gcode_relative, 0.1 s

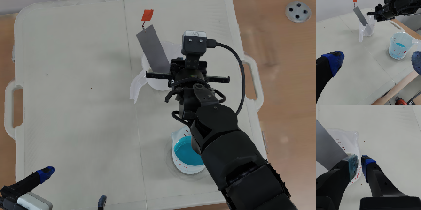R 480 -94 85, 77 -3 -63, -14 -98 -11, 4. L 210 124 225, 78 -56 -28, -57 -82 6, 93. Camera 58 12 913, 37 -4 -93, -12 -99 0

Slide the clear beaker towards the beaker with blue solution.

T1 G91 G1 X-9.1 Y-2.2 Z0.5 A-0.1 B0.0 C-1.9 S0.0
